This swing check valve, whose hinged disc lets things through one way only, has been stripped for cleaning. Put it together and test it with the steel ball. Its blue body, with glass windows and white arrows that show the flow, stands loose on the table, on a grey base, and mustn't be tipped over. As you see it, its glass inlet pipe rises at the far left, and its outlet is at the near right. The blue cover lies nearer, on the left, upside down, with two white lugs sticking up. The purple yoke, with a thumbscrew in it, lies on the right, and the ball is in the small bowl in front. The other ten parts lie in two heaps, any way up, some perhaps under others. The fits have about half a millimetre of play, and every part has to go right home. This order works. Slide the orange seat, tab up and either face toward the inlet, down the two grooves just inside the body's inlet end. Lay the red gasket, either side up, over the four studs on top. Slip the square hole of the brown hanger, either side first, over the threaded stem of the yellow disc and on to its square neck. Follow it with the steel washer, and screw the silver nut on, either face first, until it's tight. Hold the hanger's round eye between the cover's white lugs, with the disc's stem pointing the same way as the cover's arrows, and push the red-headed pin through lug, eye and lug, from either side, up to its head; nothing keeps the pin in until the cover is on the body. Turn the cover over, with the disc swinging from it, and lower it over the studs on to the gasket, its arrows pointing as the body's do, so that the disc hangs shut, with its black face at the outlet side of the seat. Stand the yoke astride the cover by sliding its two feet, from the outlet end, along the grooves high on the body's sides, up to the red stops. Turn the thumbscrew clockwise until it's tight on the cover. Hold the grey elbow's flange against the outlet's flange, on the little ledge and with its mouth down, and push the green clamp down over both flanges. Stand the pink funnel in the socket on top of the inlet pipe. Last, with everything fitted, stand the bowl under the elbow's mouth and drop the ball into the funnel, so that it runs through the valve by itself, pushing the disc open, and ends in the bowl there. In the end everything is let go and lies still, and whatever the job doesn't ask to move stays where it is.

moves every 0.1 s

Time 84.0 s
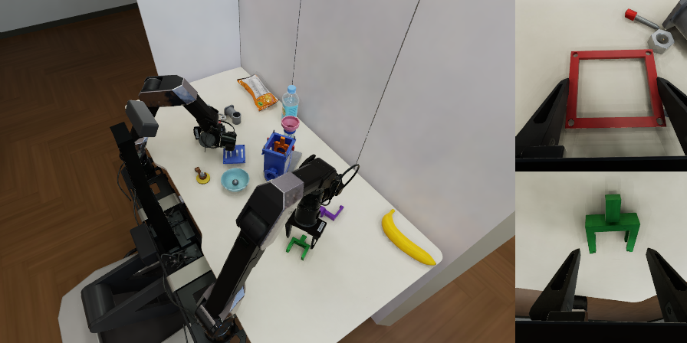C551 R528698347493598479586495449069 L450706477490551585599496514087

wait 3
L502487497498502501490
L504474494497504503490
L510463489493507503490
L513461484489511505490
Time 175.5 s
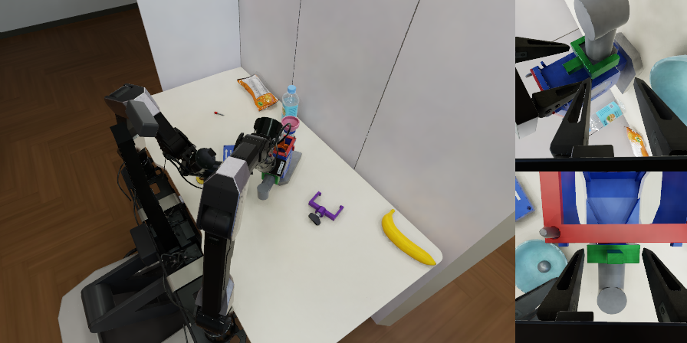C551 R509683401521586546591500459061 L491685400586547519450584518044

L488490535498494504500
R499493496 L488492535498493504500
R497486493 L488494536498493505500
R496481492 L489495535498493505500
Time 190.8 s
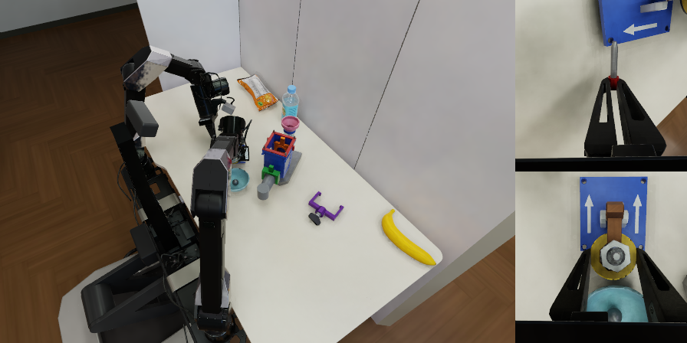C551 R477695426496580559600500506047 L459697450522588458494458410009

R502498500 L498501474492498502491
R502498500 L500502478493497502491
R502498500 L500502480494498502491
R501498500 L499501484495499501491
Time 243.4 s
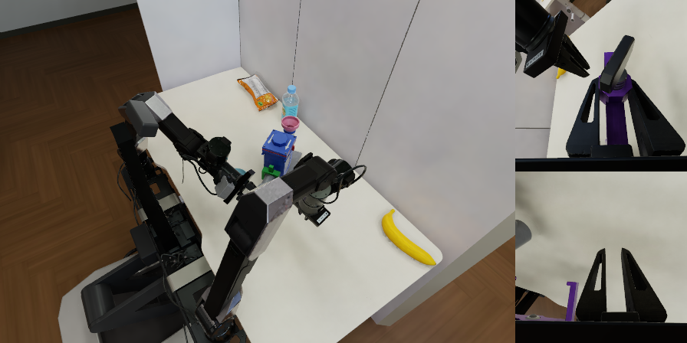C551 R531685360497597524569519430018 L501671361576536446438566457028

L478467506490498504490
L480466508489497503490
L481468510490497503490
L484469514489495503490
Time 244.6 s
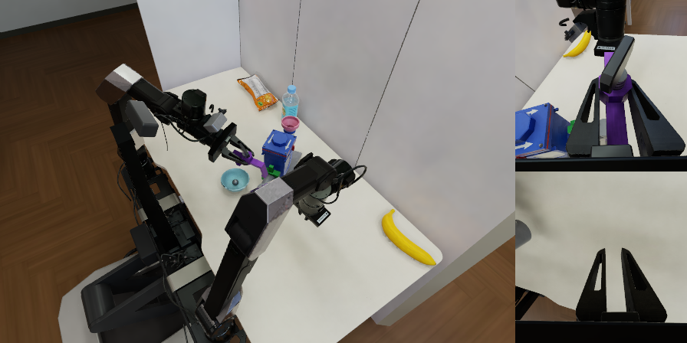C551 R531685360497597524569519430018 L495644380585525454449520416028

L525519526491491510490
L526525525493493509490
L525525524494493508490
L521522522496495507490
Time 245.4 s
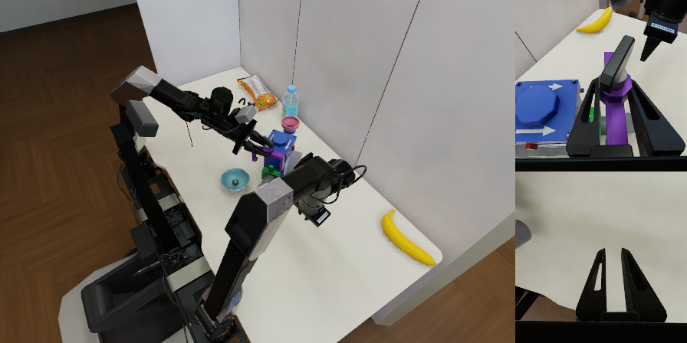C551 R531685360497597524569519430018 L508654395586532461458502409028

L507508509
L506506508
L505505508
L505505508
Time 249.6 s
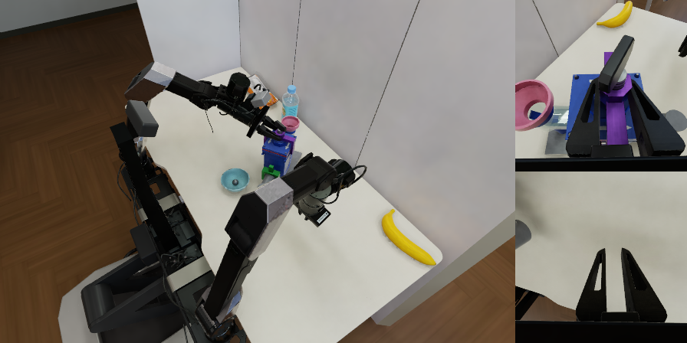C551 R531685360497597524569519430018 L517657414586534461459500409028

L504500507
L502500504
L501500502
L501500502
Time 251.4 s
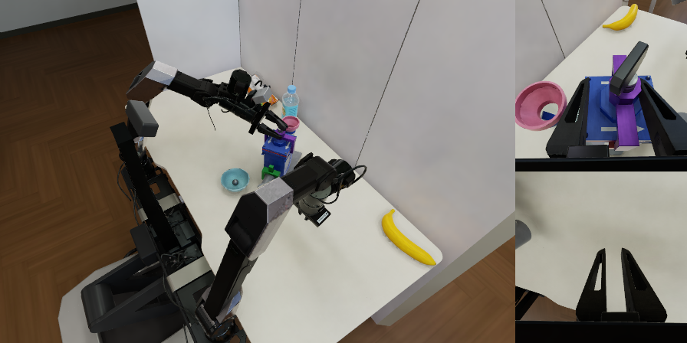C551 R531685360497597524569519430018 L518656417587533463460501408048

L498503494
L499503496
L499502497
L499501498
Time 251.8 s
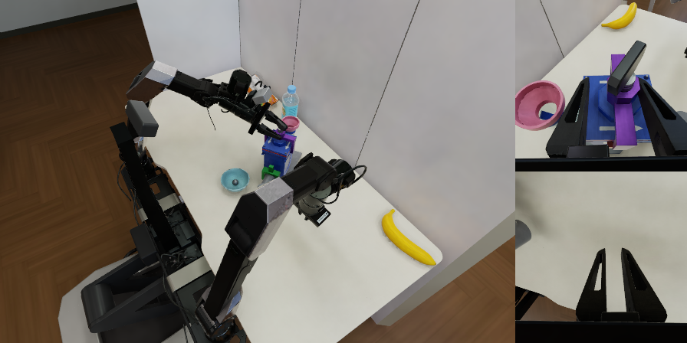C551 R531685360497597524569519430018 L518656416586534462460500408048

hold
hold
hold
R500495500503497501512 L495502503498499496500
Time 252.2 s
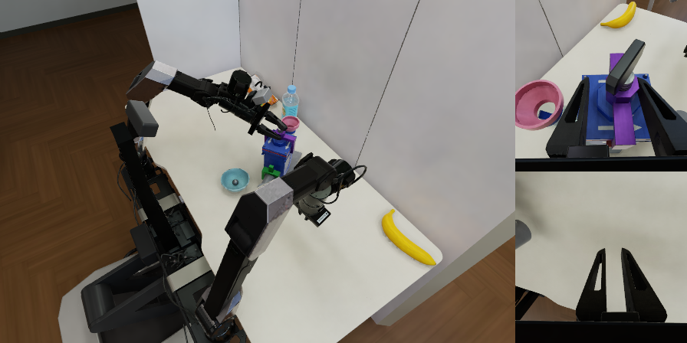C551 R531685360497597524569519430018 L518657416586534462460500409048

R500489501506494502512 L491503506496499492500
R500486505510492502506 L484507509495499489500
R499486510513490503500 L482506511494498485500
R498487512513490503500 L482508511494498486500
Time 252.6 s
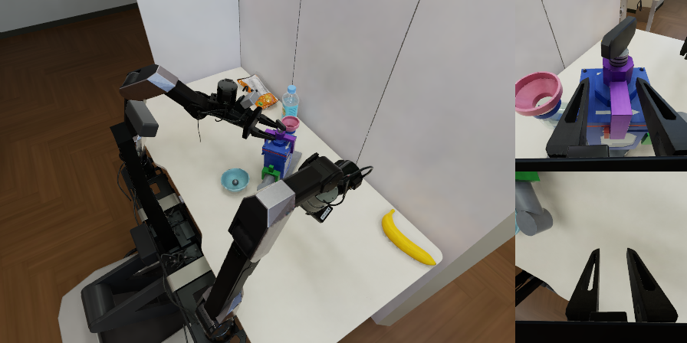C551 R530679363488592538577532445029 L513659418591514461460501408048

R498488513513490502500 L483510510494499488500
R497488515514489501500 L487508508495499491500
R497487516514490501500 L491507507497498494500
R496487516513490501500 L496505505499499497500
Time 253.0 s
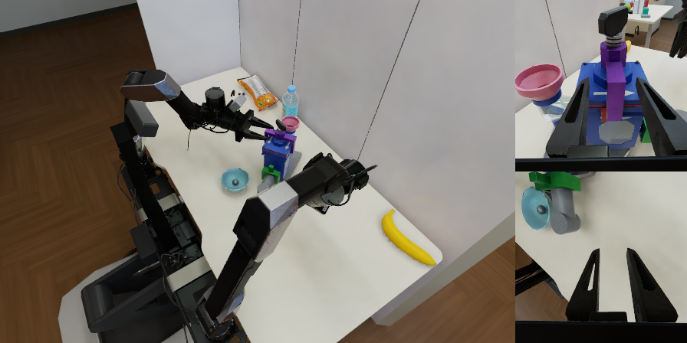C551 R528674369481583552583542463029 L508660419592500461461500408048

R496487516514490500500 L499504504
R497487516514490500500 L500502504
R498486516514491500500 L500502502
R498486518515491499500 L500501502
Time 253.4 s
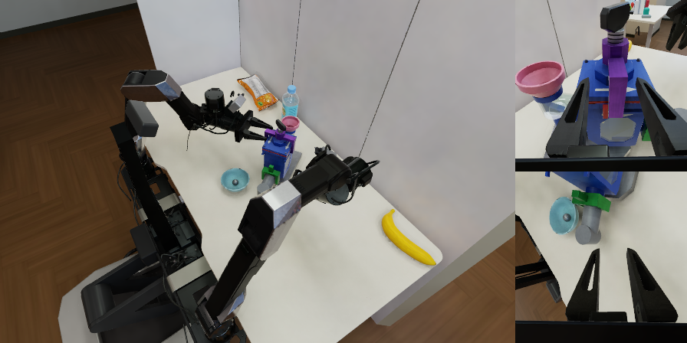C551 R526668377470569566587548489029 L507661420592500461461500408048

R497486519515490498500 L501501502
R496486519515490498500 L501501502
R497487518515491498500
R497487518515491497500
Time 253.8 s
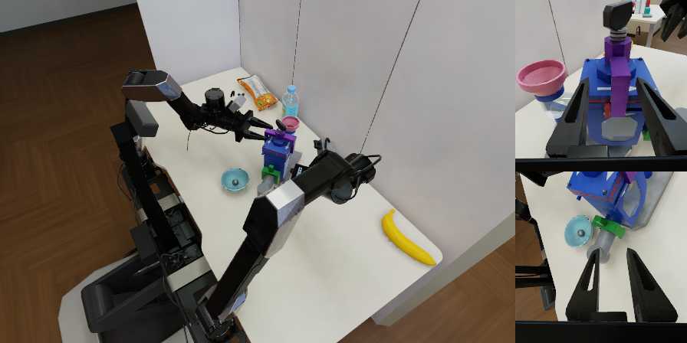C551 R525662383463554575588545511029 L508661421592500461461500408048

R498487518515491497500
R498487518515491497500
R498489519515491496500
R498489519516492495500
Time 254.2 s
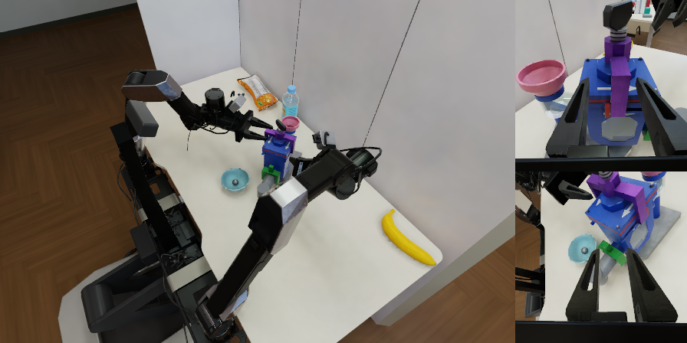C551 R524656389456541580588537529029 L508661421592500461461500408048

R498489519516492495500
R497491518515492495500
R498492520515492495500
R497493521515491495500
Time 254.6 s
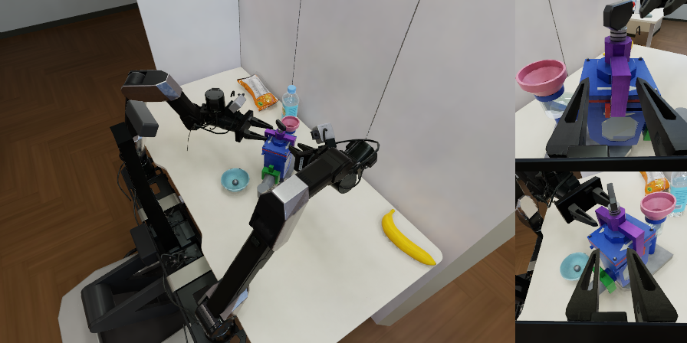C551 R524651398449523583586520548029 L508661421592500461461500408048

R496495522514491495500
R495496522512493495500
R493495519509495496500
R491496514506495497500
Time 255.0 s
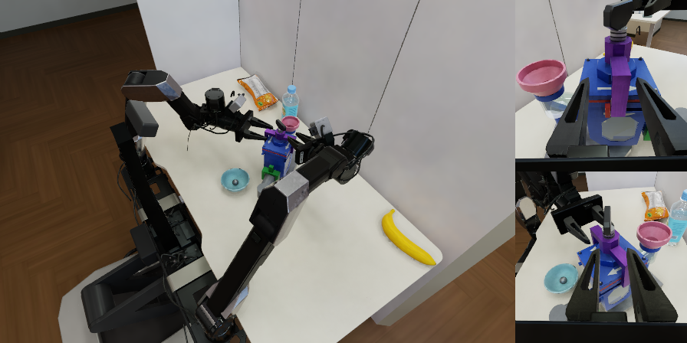C551 R523650406443514581582507557029 L508661421592500461461500408048

R493495509505496497500
R494496508504498498500
R495499507
R492499505501498499500
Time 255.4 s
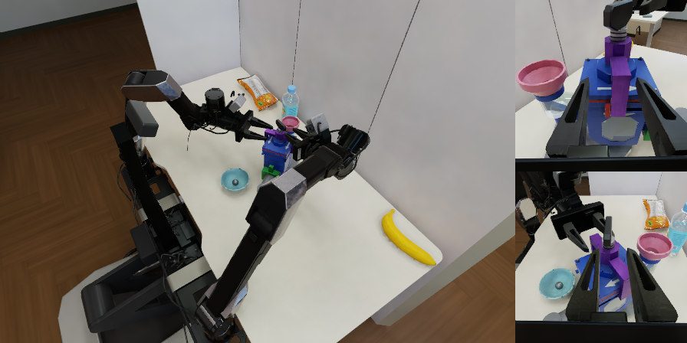C551 R521649409441512580580503559029 L508661421592500461461500408048

R492496505502498499500
R493496506502498499500
R493499506502498499500
R495499504
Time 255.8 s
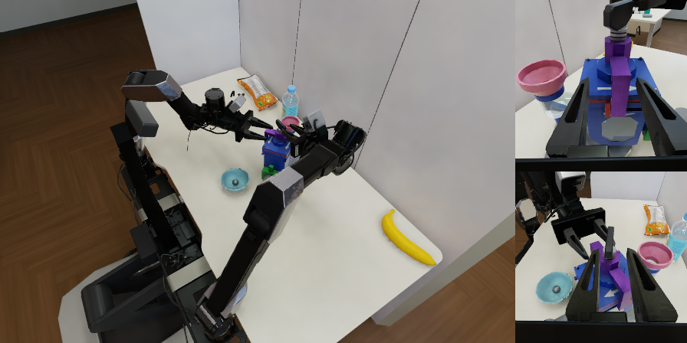C551 R519647411439511579579499561029 L508661421592500461461500408048

R497500501
R498499500
R498499500
hold
R498499500
R498499500
hold
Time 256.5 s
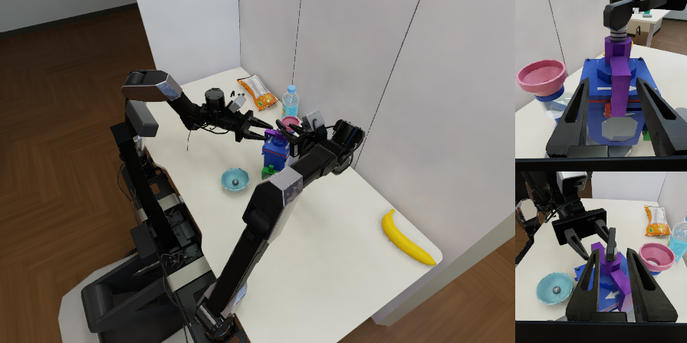C551 R519647411439511579579499561029 L508661421592500461461500408048

hold
hold
hold
R496501506500503500500 L501500498500500500481
R493502510500505500500 L502499497500500500481
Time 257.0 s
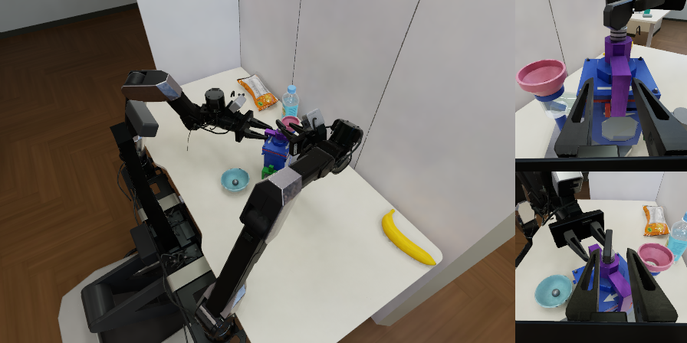C551 R518647413441510580581500559029 L508661421592500461461500408035

R490502509500504499500 L503500496499500500490
R494502505 L502500497
R496503505500502500500 L501500497
R497503506 L501499498
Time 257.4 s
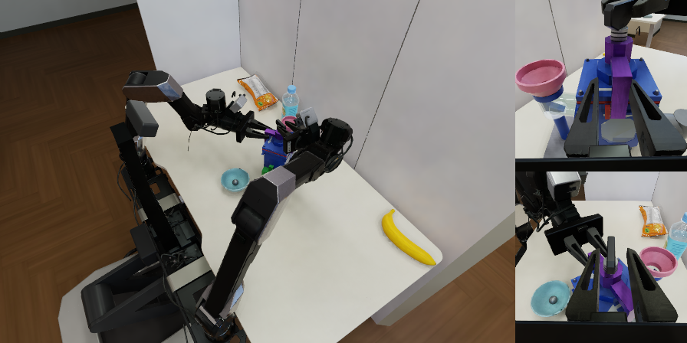C551 R516648415444510582583500556029 L508661420592500462462500408030

R495502506500502499500
R495501506500503499500
R495501505500503500500
R496501504
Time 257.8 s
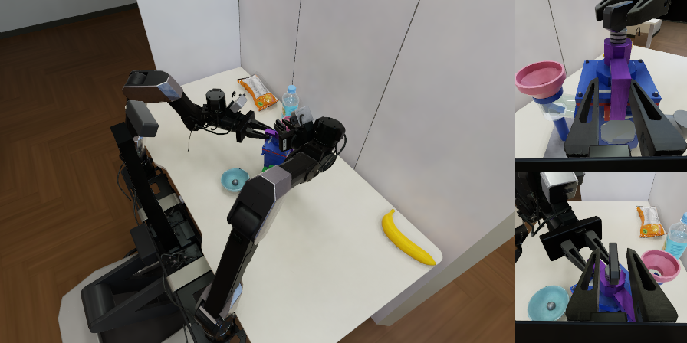C551 R514648417447511584584500554029 L508661420592500462462500408030

R498501502
hold
hold
hold
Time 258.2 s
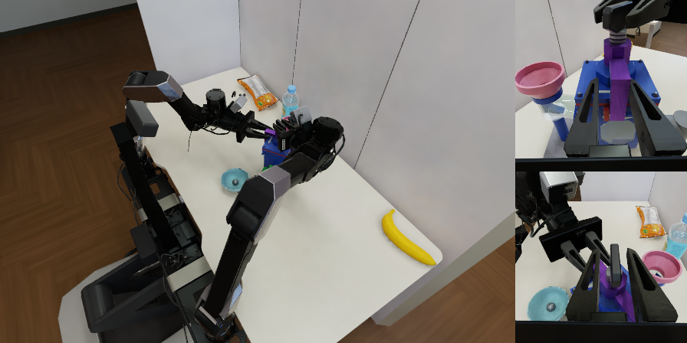C551 R513648418447511584584500553029 L508661420592500462462500408030

R501500500500501500470 L500500500500500500470
R501500500500501500470 L500501500500500500470
R500500500500500500485 L500501502501500500484
R500500500500499500493 L500501502501500500484
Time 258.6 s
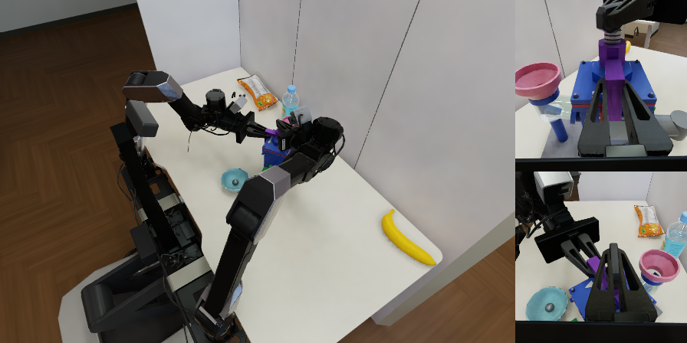C551 R514648418448511585585500552008 L508661419592500461461500408016

R500500500500500500493 L500501502500500500484
R500500500500500500493
hold
hold
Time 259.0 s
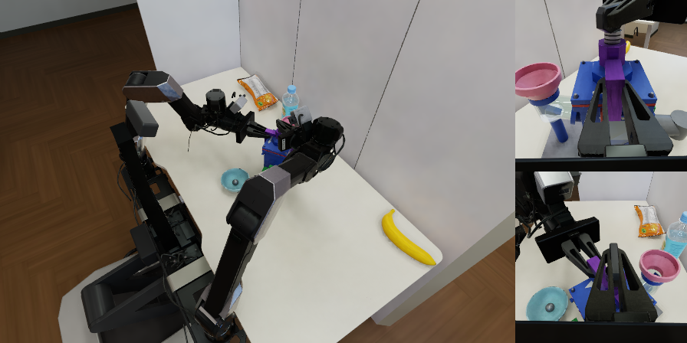C551 R514649418448511585585500552008 L508661419592500460460500408016

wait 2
R500500500500504500493
R501501500500508500493
R501500500500513499493
R501500501500516499493
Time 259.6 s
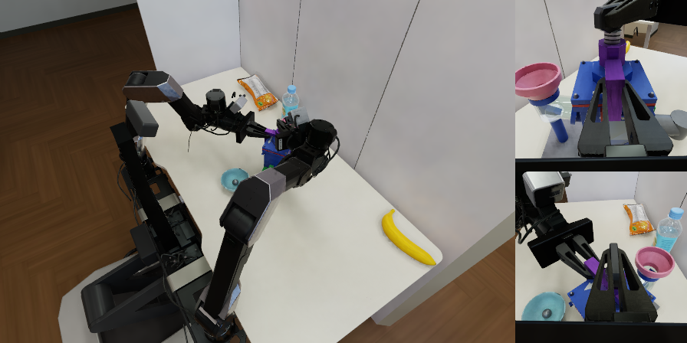C551 R514649418459511591591500541008 L508661419592499460460500408016

R502500501501518499493
R502500500501518500493
R502501500500518499493
R502501500500518499493
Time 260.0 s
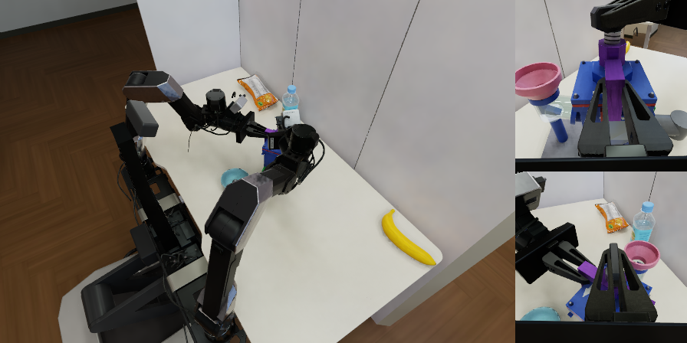C551 R515649418484511598599500516008 L508661419592499460460499408016

R502500500500519500493
R502500500501518500493
R501500500501518499493
R501499500500518499493
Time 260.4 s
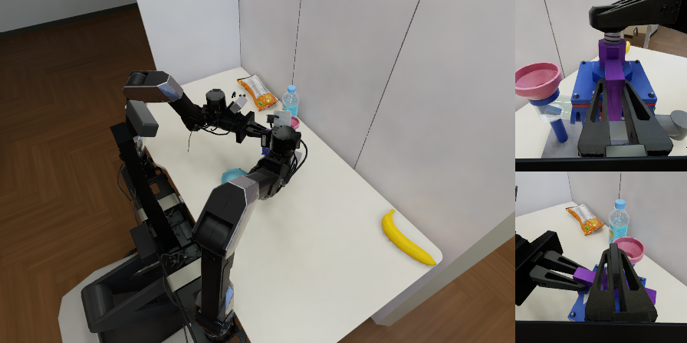C551 R516649418510511599599500489008 L508661419592499460460500408016

R501499500500518499493
R501499500501518500493
R501500500500518500493
R500500500500517500493
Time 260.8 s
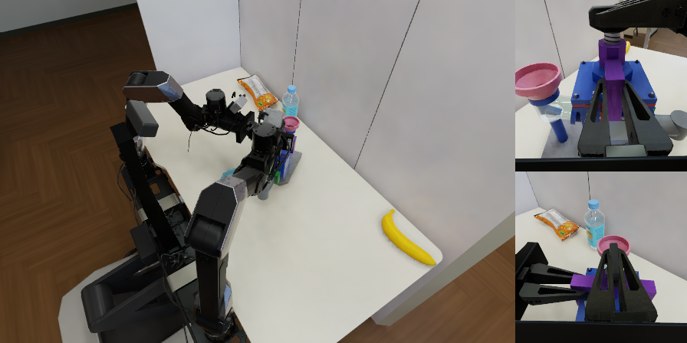C551 R517649418533511594594500467008 L508661419592499460460500408016

R500500500500517500493
R500500500500517500493
R501500500500517499493
R501501500500518499493
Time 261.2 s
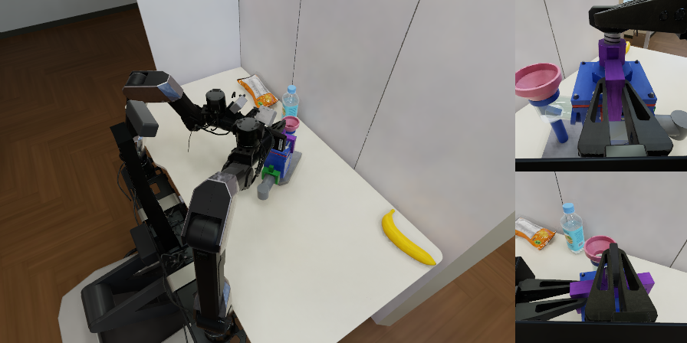C551 R518649418556510582583500444008 L508661419592499460460500408016

R501501500500518500492
R500501500500518500493
R500500500500516500493
R500500500499514500492
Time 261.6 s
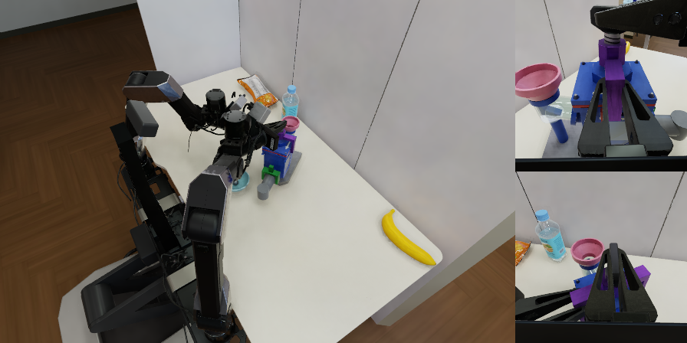C551 R518649417575510566566500425008 L508661419592499460460500408016

R500501500499511500493
R501501500500509500493
R501501500500505500493
hold
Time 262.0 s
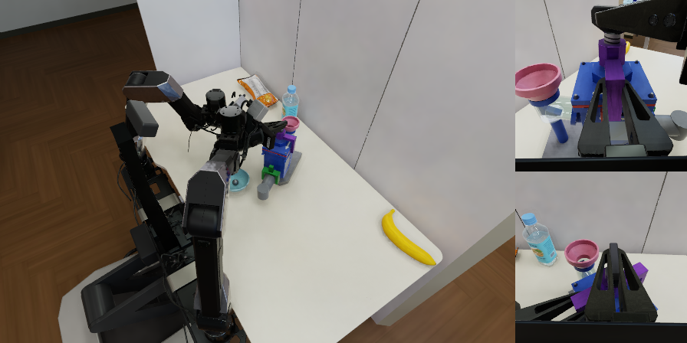C551 R518649417582511557557500418008 L508661419592499460460500408016

hold
hold
hold
hold
hold
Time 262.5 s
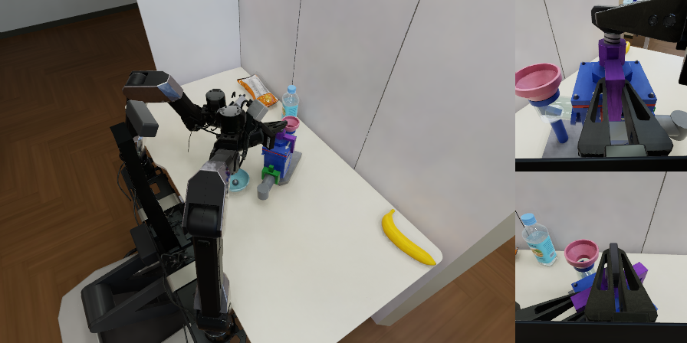C551 R518649417582511556557500417008 L508661419592499460460500408016

hold
R500500500500500500540
R500500500500500500540
R500500501500500500540
R500500501500500500524
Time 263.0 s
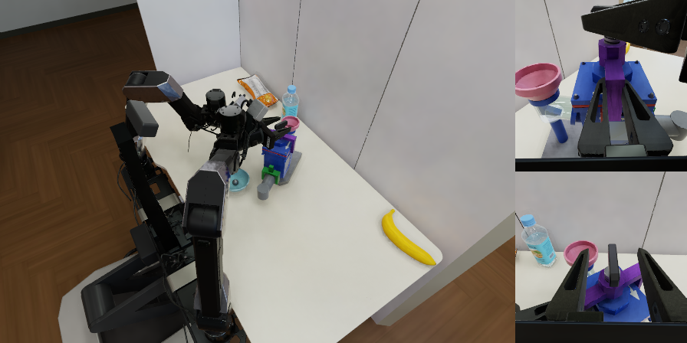C551 R519648417582510556556500417055 L508661419592499460460500408016

R500501500500500500510
hold
hold
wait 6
R501500500500496500500
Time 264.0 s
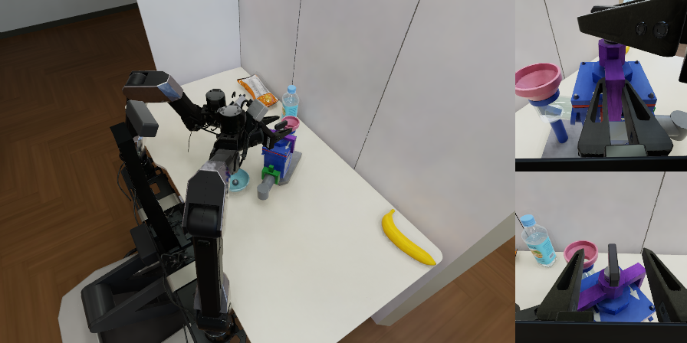C551 R518649417582510557557500418061 L508661419592499460460500408016

R502499500500491500500
R502500499500487500500
R502496497501485499500
R501497496500484499500
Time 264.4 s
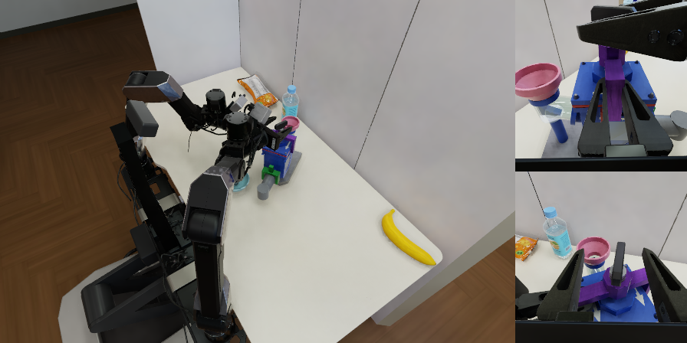C551 R518649419570511571571500429061 L508661419592499460460500408016

R502498497500483500500
R502497497500483500500
R503498496500484499500
R502498497501484499500
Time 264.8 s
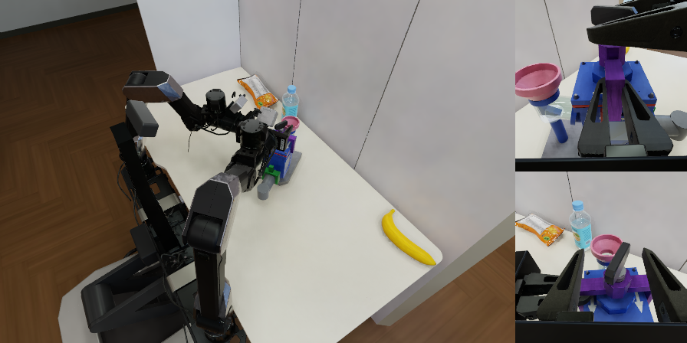C551 R517649419546511588589500454061 L508661419592499460460500408016

R502498497500484500500
R502498497500484500500
R502498498500483499500
R503498498500483499500
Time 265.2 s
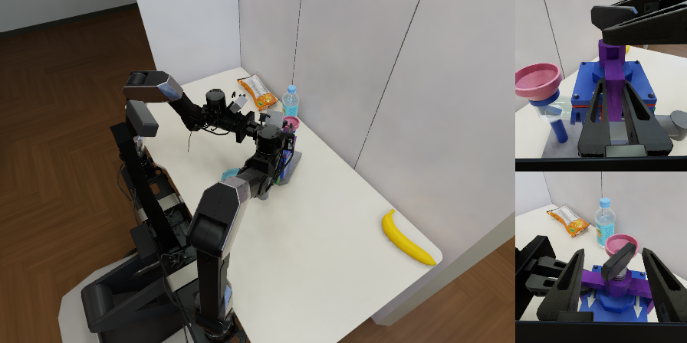C551 R515649419521511597598500479061 L508661419592499460460500408016

R504498498500484500500
R503499499500484500500
R503500499500484499500
R503499499500483499500
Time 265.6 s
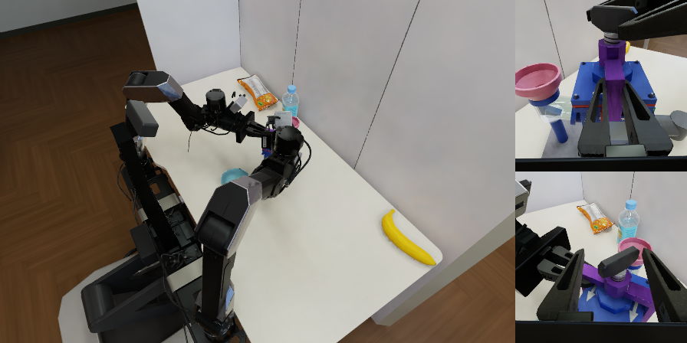C551 R514649418495511599600500505061 L508661419592499460460500408016

R503499500500483500500
R503499500501484500500
R503500500500484500500
R503500500500483499500
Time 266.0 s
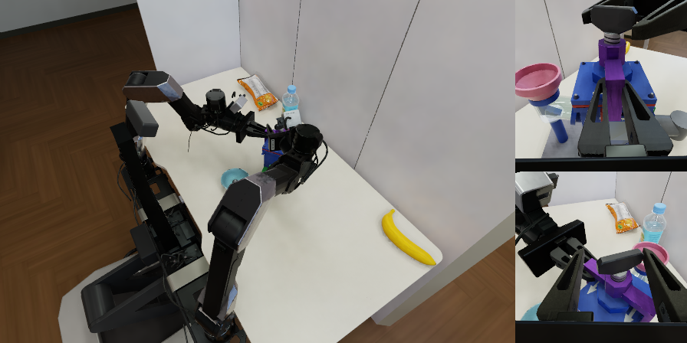C551 R513649418472511595596500528061 L508661419592499460460500408016

R503498500501483499500
R503499500500485500500
R503499500500486500500
R502498500501489500500
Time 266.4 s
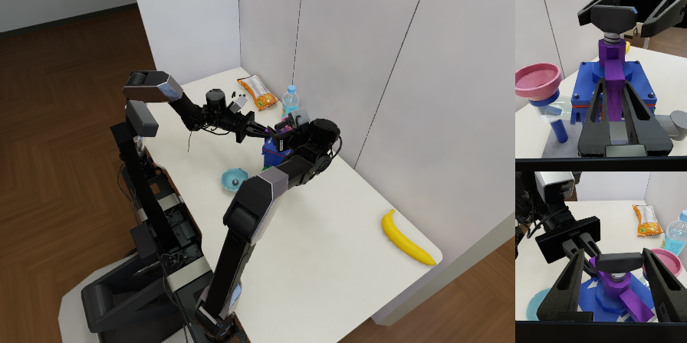C551 R513649418450511586586500550061 L508661419592499460460500408016

R503499500500493500500
R501499500500496499500
R502498500
R501498500
